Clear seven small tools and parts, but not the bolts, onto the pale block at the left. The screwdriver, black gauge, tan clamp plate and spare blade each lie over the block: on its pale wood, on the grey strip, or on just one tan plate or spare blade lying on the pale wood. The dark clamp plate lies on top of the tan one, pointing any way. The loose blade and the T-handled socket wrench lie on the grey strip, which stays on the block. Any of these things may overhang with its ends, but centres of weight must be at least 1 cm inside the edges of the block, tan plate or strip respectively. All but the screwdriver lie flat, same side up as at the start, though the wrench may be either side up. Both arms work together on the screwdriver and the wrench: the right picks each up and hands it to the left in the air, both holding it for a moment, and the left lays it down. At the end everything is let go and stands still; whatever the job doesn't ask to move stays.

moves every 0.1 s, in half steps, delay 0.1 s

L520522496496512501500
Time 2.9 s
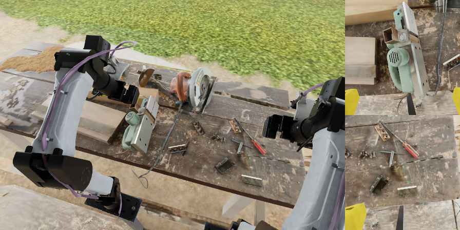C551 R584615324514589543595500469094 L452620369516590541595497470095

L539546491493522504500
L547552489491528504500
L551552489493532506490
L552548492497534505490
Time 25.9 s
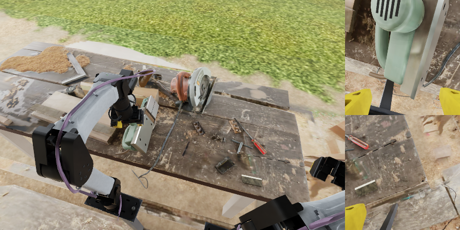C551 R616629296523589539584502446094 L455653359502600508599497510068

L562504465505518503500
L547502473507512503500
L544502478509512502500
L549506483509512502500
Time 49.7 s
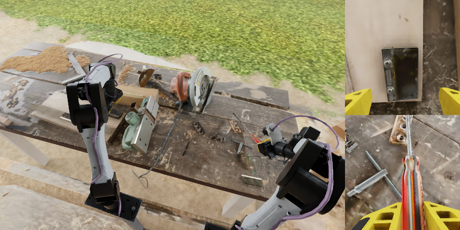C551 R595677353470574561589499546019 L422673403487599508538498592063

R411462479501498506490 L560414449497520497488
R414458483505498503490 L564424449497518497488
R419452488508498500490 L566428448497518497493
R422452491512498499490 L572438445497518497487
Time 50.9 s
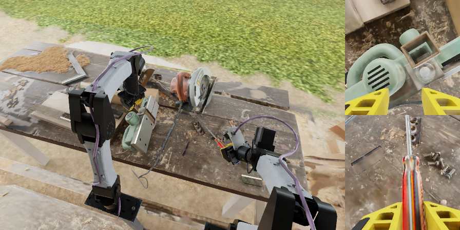C551 R553669342460573556584505553019 L456654385493600506563499578033

R426466498515504501490 L573488440497510497500
R428466498515506501490 L572492437498510498500
R431464501515506501490 L570492437498510498500
R429462502515506503490 L570490437498510498500
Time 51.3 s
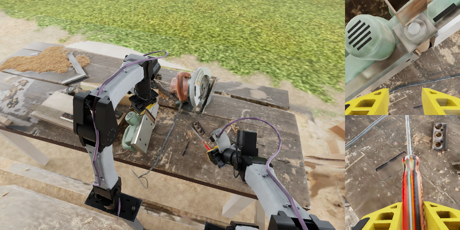C551 R538668338458572555583505556019 L469654378495600506570500572033

R429462504517506502490 L568490437497510497500
R429464504517508504490 L566492438497508497500
R434464507517508504490 L565492436497508497500
R441462509517510504490 L564492438498508498500
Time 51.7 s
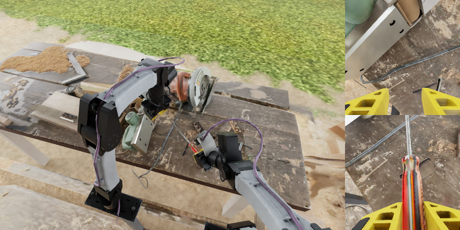C551 R523667335457572554580504559019 L484654369497600505576499565033

R450460513517510504490 L557492442498508498500
R465460516518510506490 L539492456
R484460522518510506490 L531492464498502498500
R496460528520510506490 L526492471498502498500
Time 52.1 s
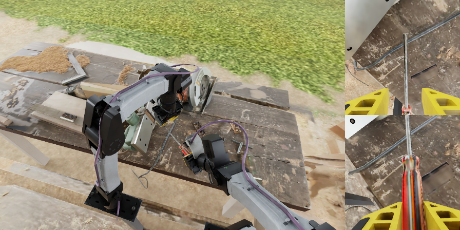C551 R516667333457573554581504559019 L492654363498600504580499560033

R498460527520508506490 L527492473
R495460524520504506490 L523494476498502500500
R495462522518502506490 L517498478496502501500
R494462520518502506490 L514500480
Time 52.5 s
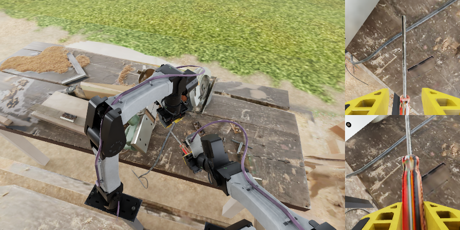C551 R516667334459572556582504557019 L497653360499600505581498558033

R496466517515502505490 L512500481
R497472513513502503490 L513500483497502503500
R498484509507500503490 L513500483
R499492504 L509500484
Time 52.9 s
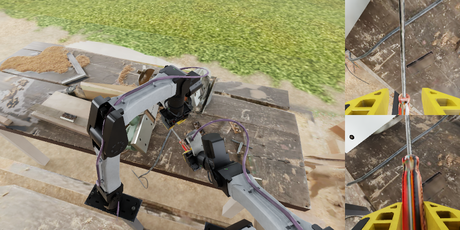C551 R516663336457567561583502556019 L500653358499600504582499557033

L503500487
L498500490
L496500491
L496500491
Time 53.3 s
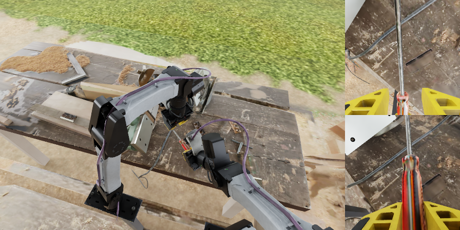C551 R516663336457567561583502556019 L501653358499600504582499557033

L496500491
L498500492
L499500494
L499500496
hold
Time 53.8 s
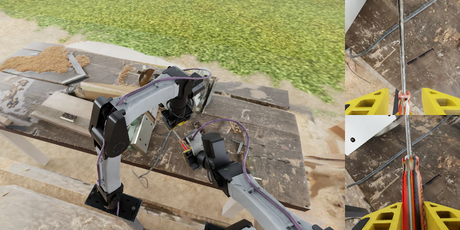C551 R516662336457567561583502556019 L501653357498600503582500557033

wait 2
R500504498
R500504498
L503516493
L506528490
L508538488
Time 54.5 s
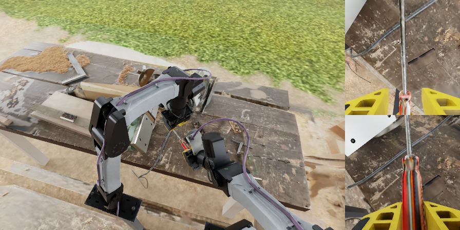C551 R516662336457567561583502556019 L500655356497600502582502557033

L510532491
L512522497503500495500
L509516502505500495500
L507514503505500495500
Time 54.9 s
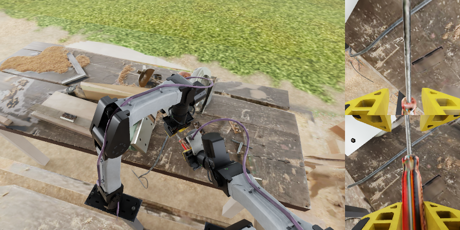C551 R515662336457567561583502556019 L501659354495600500582504557033

L505516503505500495500
L503514503505500495500
L503512503505500495500
L503508503505500495500
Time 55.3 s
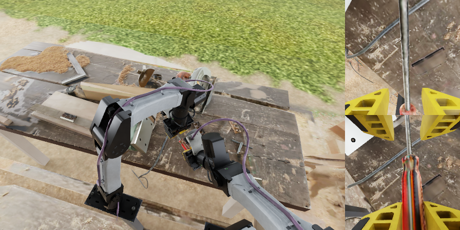C551 R515662336457567561583502556019 L501663354495600500582504556033

L503502503505500495500
L503496503505500495500
L503494503505500495500
L500494502
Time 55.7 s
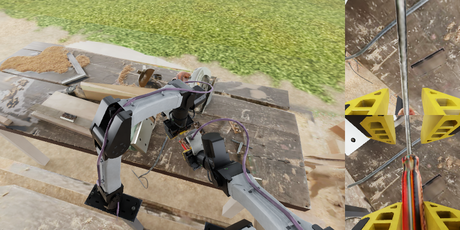C551 R515662336457567561583502556019 L502664354496600501582503556033

L500494502
L500494502
L500496502
hold
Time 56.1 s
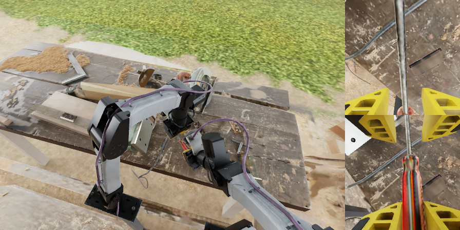C551 R515662336457567561583502556019 L502663354498600502582500557033

hold
hold
hold
L500500500500500500468
L500500500500500500468
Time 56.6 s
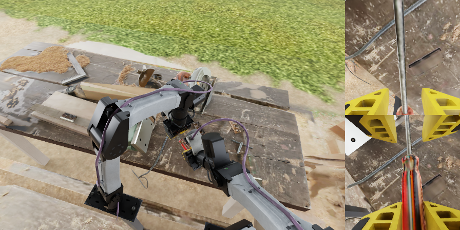C551 R515662336457567561583502556019 L502663354498600503582500557023

L500500500500500500488
hold
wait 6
R500500500502500500525
R500500500502500500525
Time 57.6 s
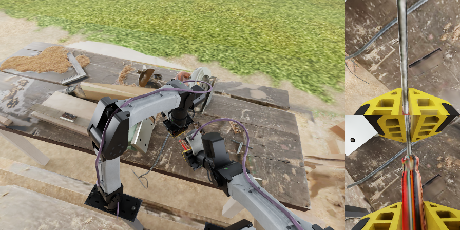C551 R516662336457567561583502556021 L502663354498600503582500557006

R500500500500500500521
hold
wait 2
R511486485 L486494518
R522472470 L473486535
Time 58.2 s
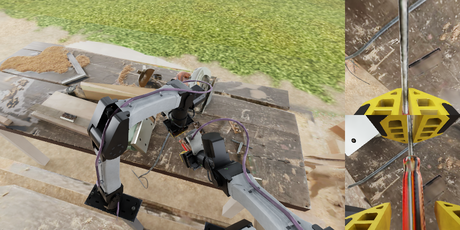C551 R515662336457567561582502557043 L502663354498600503583500556006

R551474470500496498500 L460466542498498500496
R575488477495492497500 L451444546498494500496
R576510483491488496500 L455442535
R568528483487480495500 L444450517496494501496
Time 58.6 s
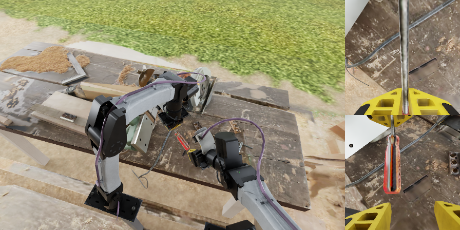C551 R527657335459565564584500554043 L496657362500600505581497559006

R560530486489472496500 L429462502493490504496
R566532493489472498500 L417458496492488502496
R541526489492474500500 L436464496496490501496
R534524488494472501493 L435472502496492499496
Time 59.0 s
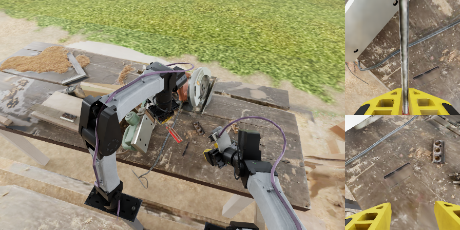C551 R541660337457568559581500558043 L485651364499600503577499564006

R539524491494472501493 L430484510494492499496
R557526499492474502495 L416492519494490499496
R544524494492478502500 L430494516496490501496
R537524492495474503495 L433494513496492499496
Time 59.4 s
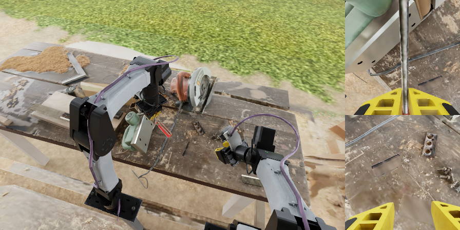C551 R551663340454569555576499565036 L474650367499600502572499569006

R539526491495474503495 L430494516496494499496
R554530496491476506500 L421496522496492499496
R539526489491480506500 L430496518496492499496
R534526488491478506500 L435496519496494499496
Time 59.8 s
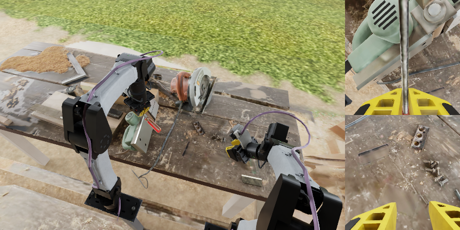C551 R560665343451570551571498570032 L464649371499600501569499573006

R536526488492478508500 L435496523495494497496
R550530495490478509500 L425496529497492497496
R538528487490482509500 L437498529498492498496
R531526485488482511500 L439506530496494499496
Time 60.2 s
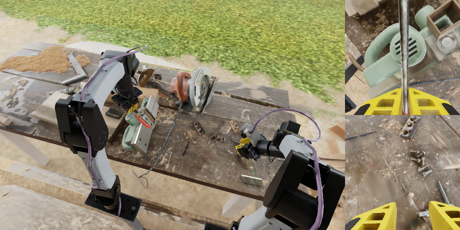C551 R573669347449572547564495576032 L450648375500600502563498577006

R531526485488480511500 L438510533493494497496
R547530491487482513500 L426510537493492497496
R531526485487484513500 L435510531495492497496
R529526481485484514500 L437512529495492497496
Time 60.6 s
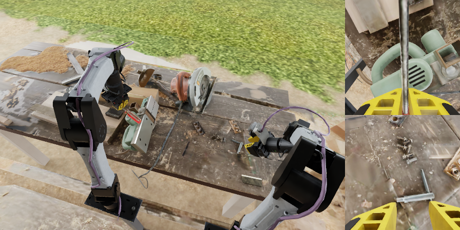C551 R583672350448573544559494581032 L441649379500600501560499580006

R529526481485482514500 L437514531495492497496
R542530488485482514500 L426516537495490495496
R530532479483488514500 L435516531495492497496
R525532474479486515500 L437522529495492497496
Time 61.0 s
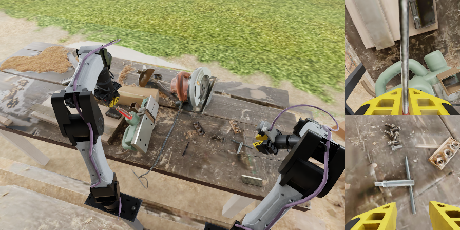C551 R593675354445573541553492585032 L430650384501600500555499583006

R523528474478486513500 L437526529495492497496
R535530482478484513500 L428530535497490495496
R521530473479488515500 L437528529497490495496
R496524462477492517500 L439534528497490495496
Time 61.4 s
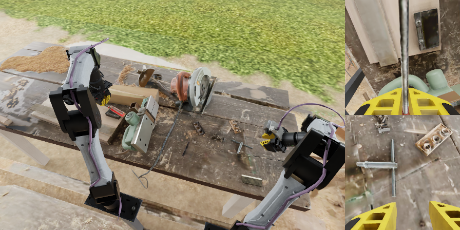C551 R603678358445574538547490588032 L420653388502600500550499586006

R473514455476496520500 L441540530497492497496
R468508460478498519500 L432548536497490497496
R471508463479498517500 L441544530497490497496
R474508467481500517500 L444552531499490496496
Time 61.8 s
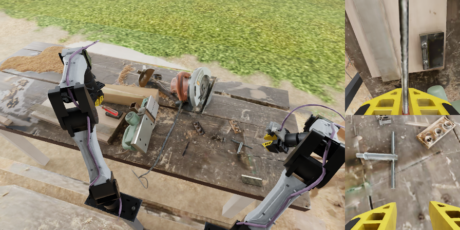C551 R604680357443575535545492589032 L410659391503600498546500589006

R474508469481500517500 L447558530502490498496
R477508470483500514500 L440568534502488498496
R480508476487500513500 L447560530502488498496
R485506481490500509500 L451568529502488498496
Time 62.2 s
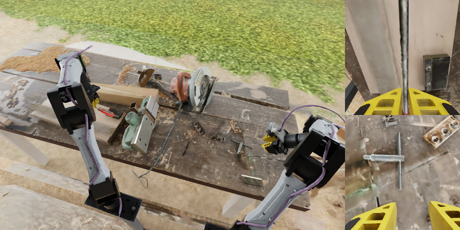C551 R603680355440574531545499589032 L401668394505600497540501592006

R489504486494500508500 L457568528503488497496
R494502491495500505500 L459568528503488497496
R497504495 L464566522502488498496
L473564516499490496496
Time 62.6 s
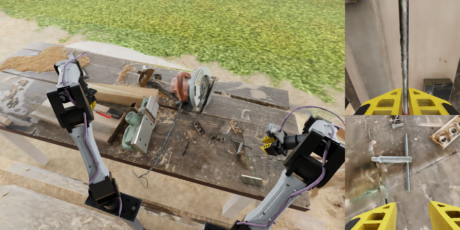C551 R601681353438573528545503589032 L396676397505600498537500593006

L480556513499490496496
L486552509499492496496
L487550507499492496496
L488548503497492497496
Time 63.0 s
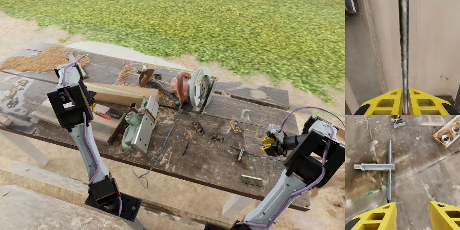C551 R601681353438573528545504589032 L394680399505600499535499594006

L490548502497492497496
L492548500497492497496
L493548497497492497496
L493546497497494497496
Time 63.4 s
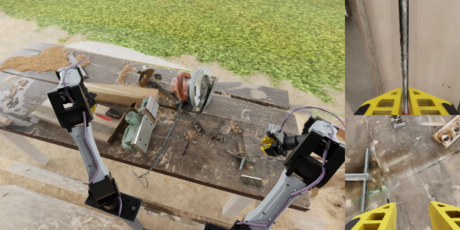C551 R601681353438573528545504589032 L394684399505600500535499594006

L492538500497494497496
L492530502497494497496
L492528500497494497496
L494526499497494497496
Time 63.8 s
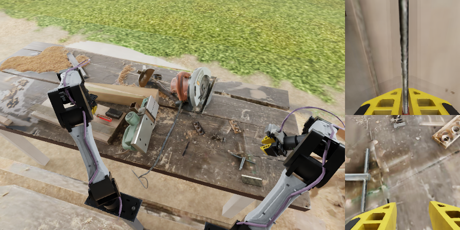C551 R601681353438573528545504589032 L394685399505600500535499594006

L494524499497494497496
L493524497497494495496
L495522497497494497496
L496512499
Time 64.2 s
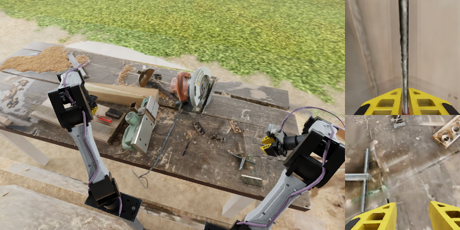C551 R601681353438573528545504589032 L394687399506600499533499594006

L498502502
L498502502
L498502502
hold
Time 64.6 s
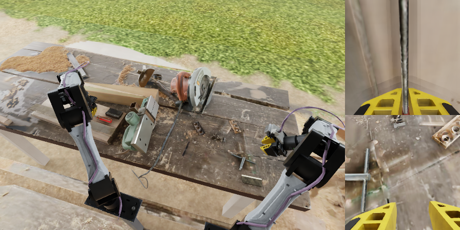C551 R601681353438573528545504589032 L393688399507600499532499595006

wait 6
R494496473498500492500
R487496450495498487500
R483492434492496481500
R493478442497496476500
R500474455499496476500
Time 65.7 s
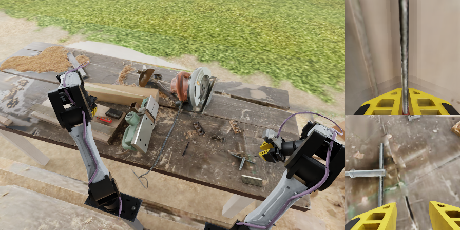C551 R598683346439575525544507589032 L393688399507600498532499595006

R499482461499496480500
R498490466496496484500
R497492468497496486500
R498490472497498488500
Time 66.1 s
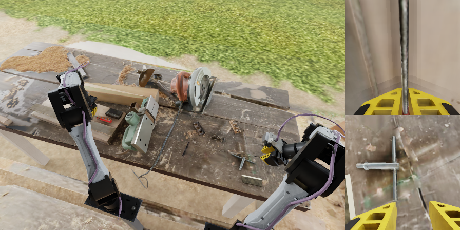C551 R597681340444580522543505590032 L393688399507600498532499595006

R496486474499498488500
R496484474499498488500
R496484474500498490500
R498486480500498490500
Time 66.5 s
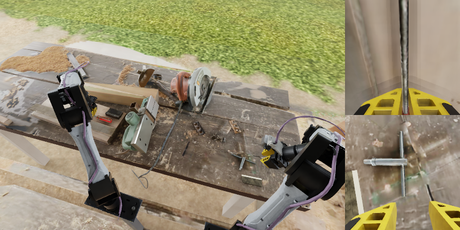C551 R597681338447582521543504590032 L393688399507600498532499595006

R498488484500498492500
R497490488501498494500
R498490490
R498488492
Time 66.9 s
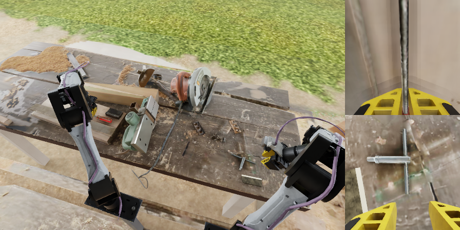C551 R597681336448583521542504591032 L393688399507600498532499595006

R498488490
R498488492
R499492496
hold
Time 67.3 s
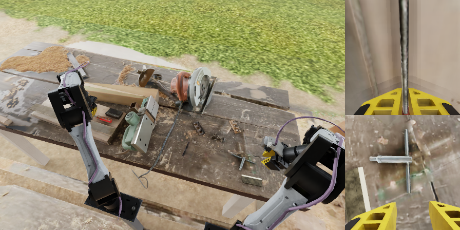C551 R597679336449584521542502591032 L393688399507600498532499595006

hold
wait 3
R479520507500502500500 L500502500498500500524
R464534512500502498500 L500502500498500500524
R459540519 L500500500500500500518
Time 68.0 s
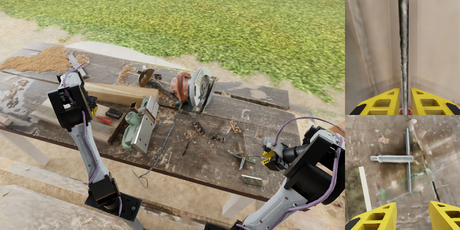C551 R595681335449584521542503591032 L393689399506600498532500595019

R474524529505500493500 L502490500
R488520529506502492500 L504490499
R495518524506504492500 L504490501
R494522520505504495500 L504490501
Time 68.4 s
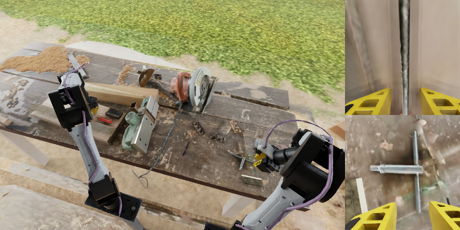C551 R590686336450584520542504591032 L393690399506600498532500595028

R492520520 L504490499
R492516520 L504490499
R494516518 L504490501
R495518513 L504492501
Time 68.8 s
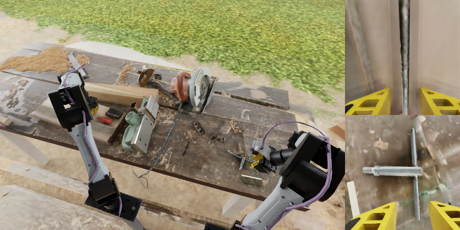C551 R589689337452585521542502591032 L393690399506600498532500595028

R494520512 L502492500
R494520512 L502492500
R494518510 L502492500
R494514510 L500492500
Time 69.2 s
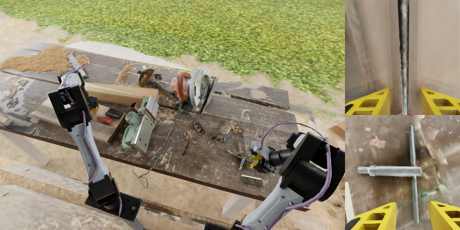C551 R589690337453585522543500590032 L393690399507600498532500595028

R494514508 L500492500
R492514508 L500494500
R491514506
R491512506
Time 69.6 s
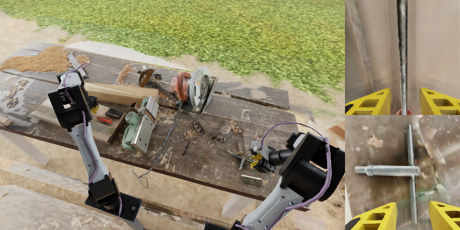C551 R590690338453585523543499590032 L393688399506600499531499595028

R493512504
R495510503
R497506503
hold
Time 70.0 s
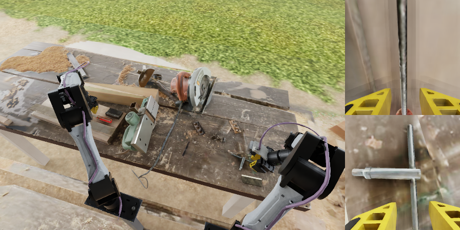C551 R589692338452585522543501590032 L393688399506600499531499595028

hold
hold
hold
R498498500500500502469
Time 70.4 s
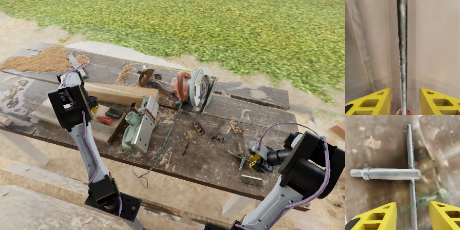C551 R589692338453585522543501590032 L393688399506600499531499595028

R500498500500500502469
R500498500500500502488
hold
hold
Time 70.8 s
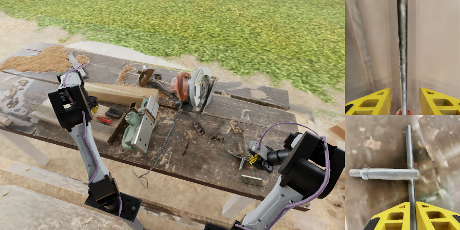C551 R588692339452585522543501590005 L393688399506600499531499595028

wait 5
R500466500 L498468498
R500432500 L498434498
R473406500503508503496 L512400497500506500500
R449388499508516506496 L525380494502514502500
